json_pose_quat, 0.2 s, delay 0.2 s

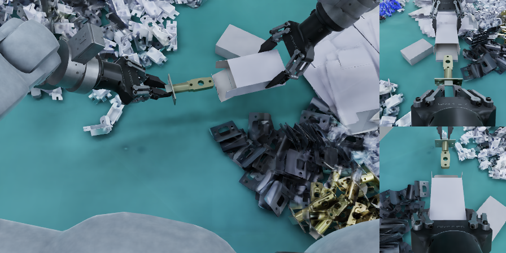R 492 90 95, -18 58 -80, 95 30 0, 70. L 427 287 113, 23 -67 -71, -95 -31 -1, 18. Camera -7 202 875, 42 4 -91, 5 -100 -2
{"right": {"position": [0.492, 0.090, 0.095], "rotation": [0.257, -0.560, -0.765, -0.188], "gripper": 0.070}, "left": {"position": [0.427, 0.287, 0.113], "rotation": [0.222, 0.748, -0.542, 0.313], "gripper": 0.018}}

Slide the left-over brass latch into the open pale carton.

{"right": {"rotation": [0.258, -0.560, -0.765, -0.189], "gripper": 0.064}, "left": {"position": [0.433, 0.276, 0.110], "rotation": [0.222, 0.748, -0.541, 0.314], "gripper": 0.011}}
